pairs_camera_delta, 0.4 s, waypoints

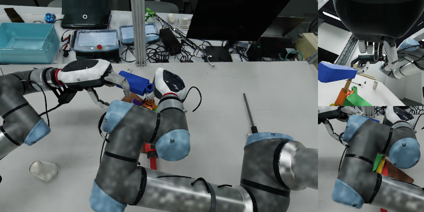R -28 -66 701, -70 9 71, 38 -79 47, 38, tips -29 110 191, -30 162 193, -52 159 185, -19 106 114, -62 116 85. L -133 -22 568, 55 82 -16, -76 57 31, 58, tips -66 -94 181, -64 -170 185, -84 -159 173, -37 -102 119, -79 -117 77. Camera 844, 5 -50 -86

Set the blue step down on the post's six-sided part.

R: position x=+0 y=+2 z=+4 rotation rx=+0.1 ry=+0.0 rz=+0.0 grip=-38 thumb thumb_x=+0 thumb_y=+0 thumb_z=+0 index index_x=+0 index_y=-1 index_z=+0 middle middle_x=+0 middle_y=+0 middle_z=+0 ring ring_x=+0 ring_y=+0 ring_z=+0 | L: position x=+0 y=+0 z=+0 rotation rx=+0.0 ry=-0.1 rz=+0.0 grip=+3 thumb thumb_x=+0 thumb_y=+0 thumb_z=+0 index index_x=+0 index_y=+0 index_z=+0 ring ring_x=+0 ring_y=+0 ring_z=+0
